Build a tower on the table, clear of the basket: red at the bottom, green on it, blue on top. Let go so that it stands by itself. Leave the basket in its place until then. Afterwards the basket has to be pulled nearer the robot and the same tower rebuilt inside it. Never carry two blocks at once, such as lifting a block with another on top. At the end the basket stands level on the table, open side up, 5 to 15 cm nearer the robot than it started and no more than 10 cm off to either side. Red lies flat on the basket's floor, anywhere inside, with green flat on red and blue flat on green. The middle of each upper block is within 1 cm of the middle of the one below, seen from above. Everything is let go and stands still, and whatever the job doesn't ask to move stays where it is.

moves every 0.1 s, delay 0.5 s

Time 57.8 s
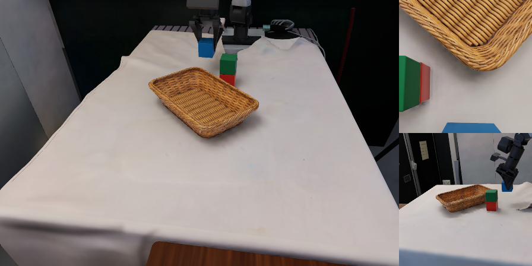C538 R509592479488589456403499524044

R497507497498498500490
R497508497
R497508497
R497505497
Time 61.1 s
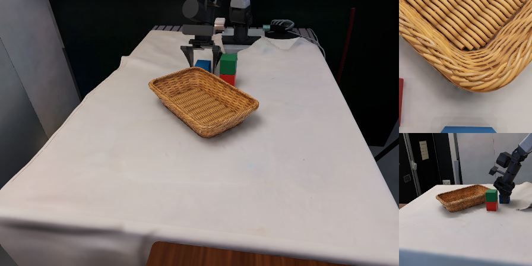C538 R505610475489587452403500522075

R526428503
R544442505505501496500
R556462505506501495500
R554475505506503496500
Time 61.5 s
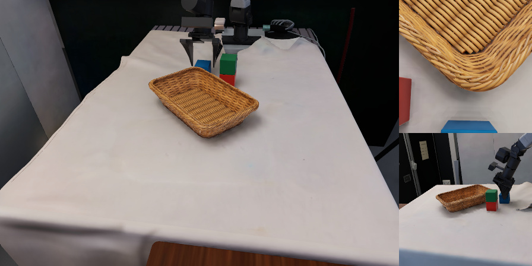C538 R505600474489587453403500522075

R546482504505506498500
R530485504503507499500
R517494498501507501500
R507501494499507501500
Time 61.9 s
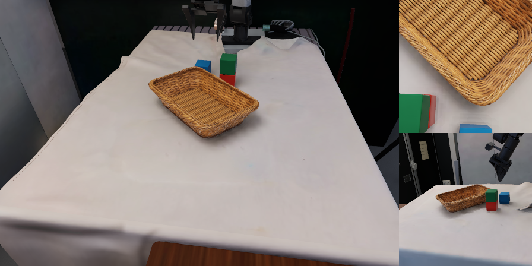C538 R510578470489585448402499519075

R504507491499506502500
R505511489499504501500
R504514490500503501500
R502509493500503501500
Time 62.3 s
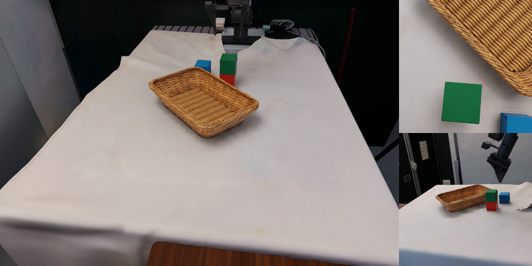C538 R526575469493588453401502517075

R500506494499503502500
R499505494498503502500
R499507495499503501500
R499508495
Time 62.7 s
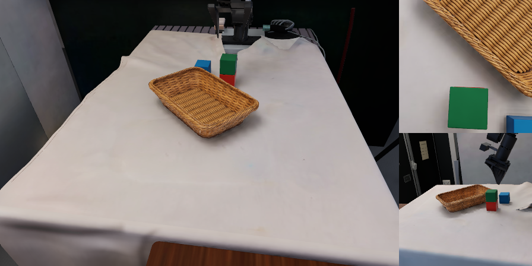C538 R527577468492588453402501520075

R499508495
R499507495
R499504497
R499501498
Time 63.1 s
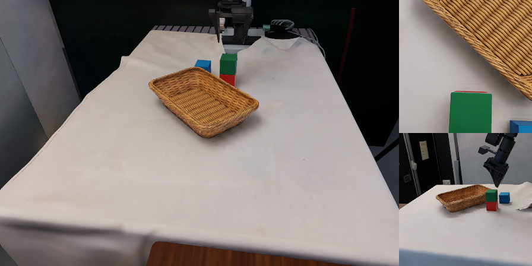C538 R528580466491588453402501521075

hold
hold
hold
hold
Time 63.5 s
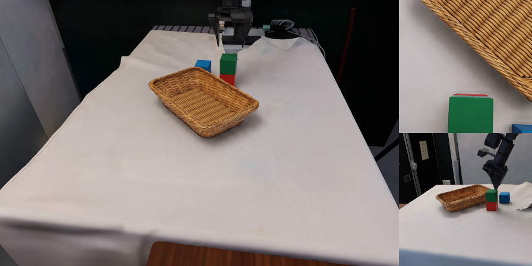C538 R527583465491588453402501521075

R499507497
R499515493
R498526489500501501500
R497534485
R496529484
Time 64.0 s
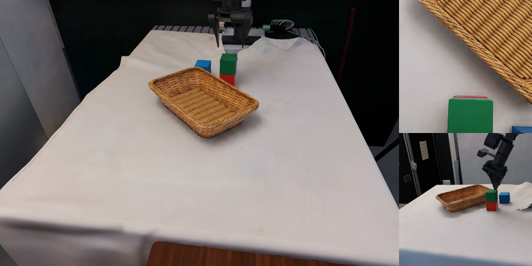C538 R527583464491588453402501522075

R496522484
R496511485497501502500
R497506488496501502500
R499502492497500501460
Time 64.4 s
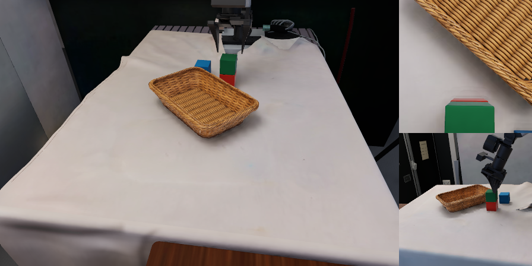C538 R527587463490588454403501523075

R500501495498500501460
R500500497499500500469
R500500498500500500486
R501500499500500500487
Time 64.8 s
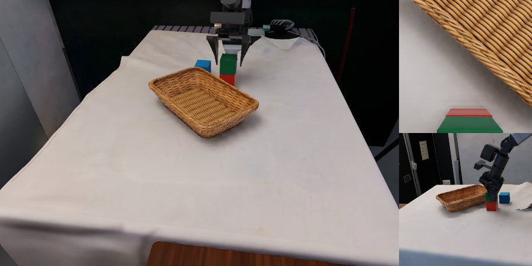C538 R526597460489589455403500524075

R501500499500500500487
R500491499
R500482499
R506466494
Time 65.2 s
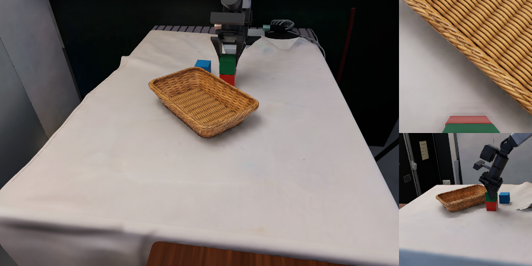C538 R526597459488588453403500524044

R512451489
R523458480
R530474479
R533493482503501499490
R531509483505502499490
R528514481504503500490
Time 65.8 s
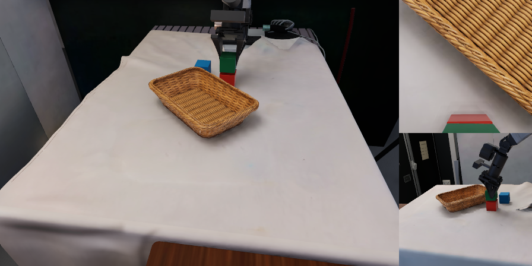C538 R527593457488588454403500524044

R526512478502503500490
R516503482
R508505484498503500490
R502508487497503501490
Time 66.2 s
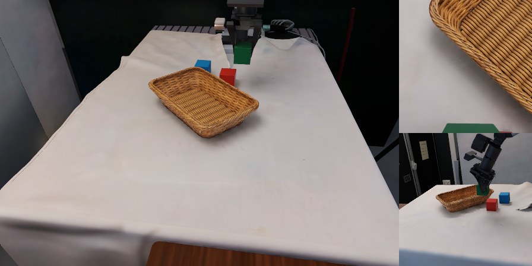C538 R537585449490586451402500521044

R501512486497502501490
R501515488
R503514491
R503510494
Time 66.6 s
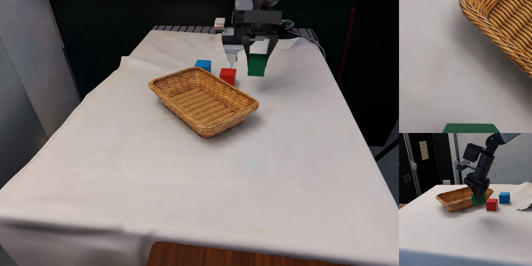C538 R546592445490589455402500521044

R502508495
R501507496
R500509497
R500510497
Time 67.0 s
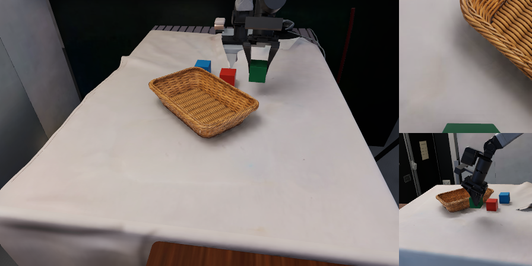C538 R547596441489588454403499523044

R500511498
R500508498
R500504499
hold
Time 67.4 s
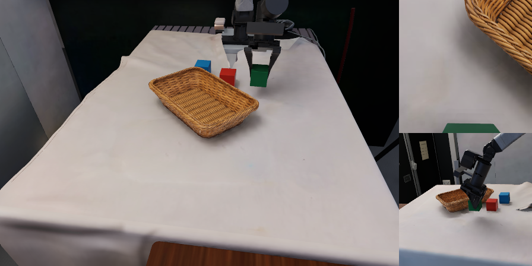C538 R548598440489588454403500523044

hold
hold
hold
hold
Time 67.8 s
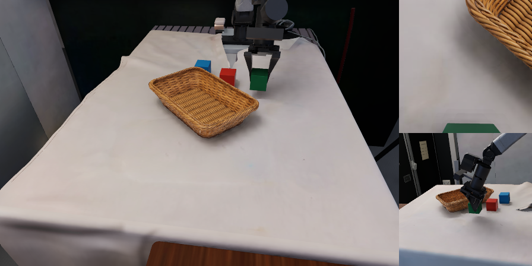C538 R548602440489588454403500523044

R501508499
R501516497
R502521496
R502523496
R501516496
R501509494
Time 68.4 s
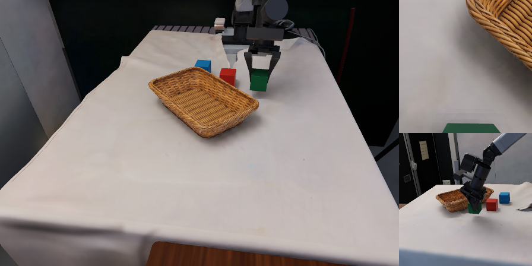C538 R548602439489588453403500523044

R500503494498500500531
R500503496499500500531
R500502499500500500526
R500501500500500500505
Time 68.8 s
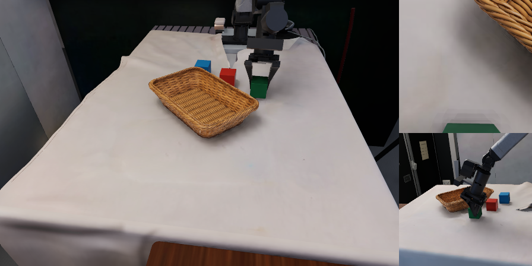C538 R548609439488589455403499523044

hold
hold
hold
R500492501
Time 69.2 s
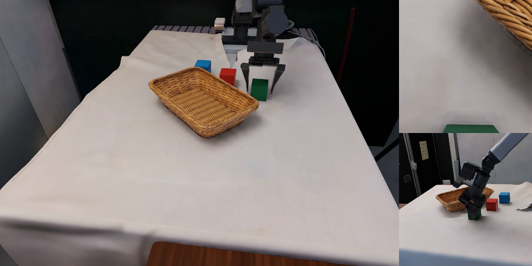C538 R548610438488588454403499523070

R500482501
R500462501
R500441500
R499421498
R498410501496500500500
R491424517
R484445533
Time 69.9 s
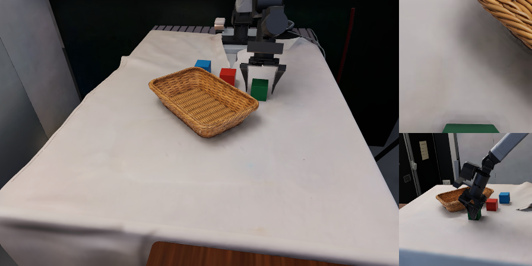C538 R548610439488588455403499523075

R480466545504500500500
R474483549505499499500
R474493549504498499500
R475496548503497499500
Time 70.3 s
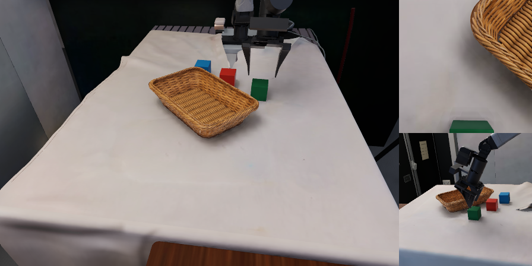C538 R549595436488588453403499523075

R477497544501496499500
R477498538499496500500
R478500535497495500500
R485497521496495500500
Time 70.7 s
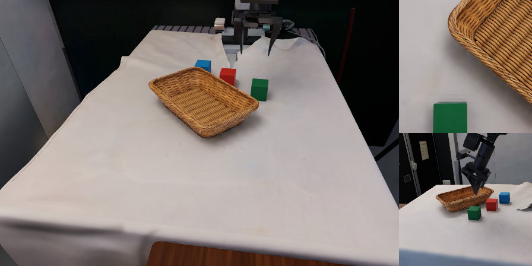C538 R543581444487586451403499525075

R490502507495495500500
R493506496494495500500
R494511495495496500500
R494511496496497500500
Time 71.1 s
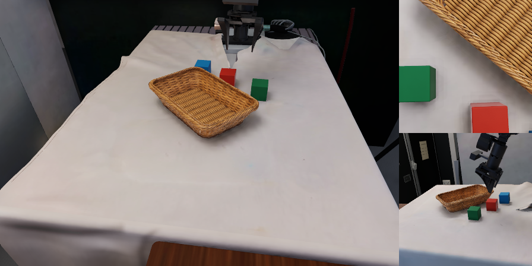C538 R533584460486589457404498527075

R493508494496497500500
R495505494496497500500
R496505494497497500500
R498505494497498500500
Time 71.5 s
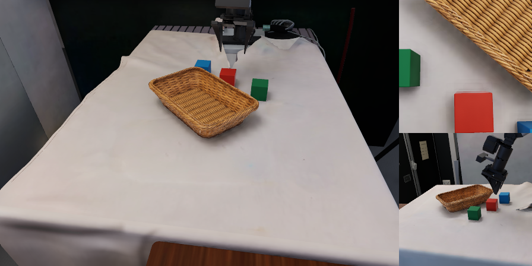C538 R529588465487589457403498526075

R498506494498498499500
R498507495
R498506495
R498504496
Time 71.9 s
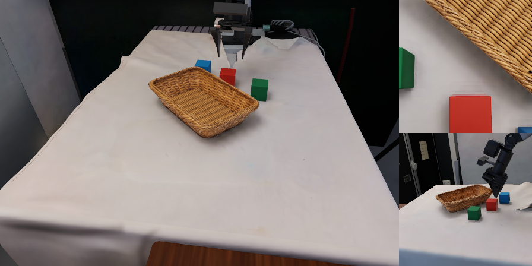C538 R528592465487589455403498525075

R498501497
R498499498
R498498499
R499498499
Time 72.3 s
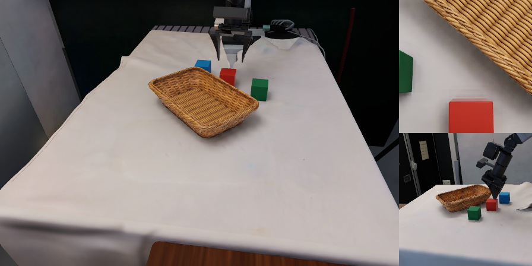C538 R528595463487588455403499524075

hold
hold
hold
hold
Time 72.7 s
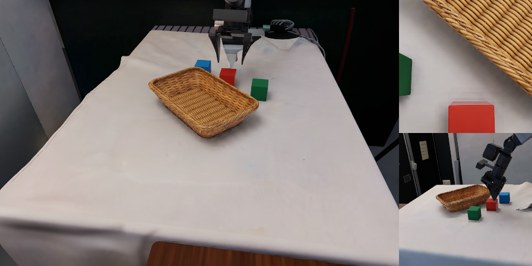C538 R528596463487588454403499524075

hold
R499506498
R498514495
R497525492499500500500
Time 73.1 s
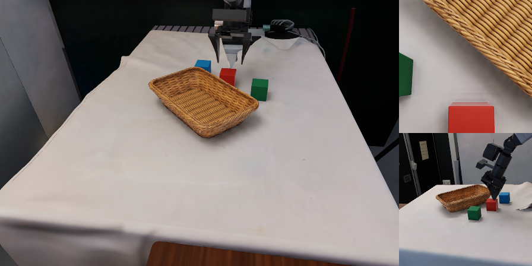C538 R527596462489588454403500523075

R496534489
R496532490
R496524488
R497513488497499501500
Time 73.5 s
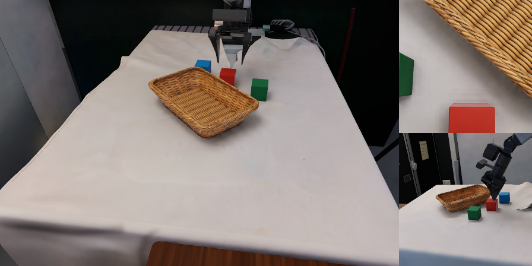C538 R527596462489588453403500523075

R497508489497499501500
R498505493498500501460
R499504497499500501460
R500504499500500500469
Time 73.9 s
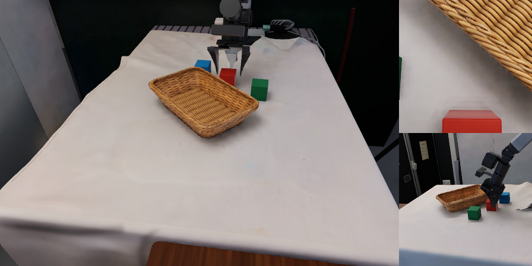C538 R527606461490589455403500523075

R500504501501500500486
R500503501501500500486
R500503501501501500486
R500493501
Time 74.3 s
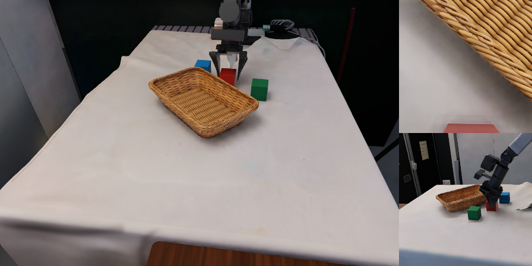C538 R526608458489587452402500522053

R500483501
R500461501501502500490
R500439501501504500490
R497420496499509501490
R495411494497513501490
R487432490500514500490
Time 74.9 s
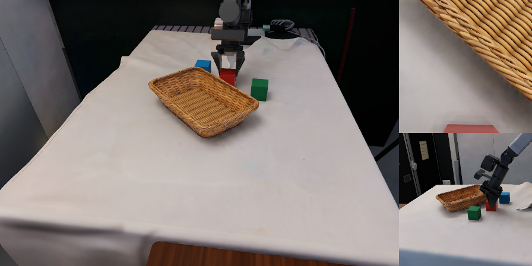C538 R526608458489587452402500522045

R482457489503514499490
R478478486506514499490
R483495494507511498490
R482500491506511499490
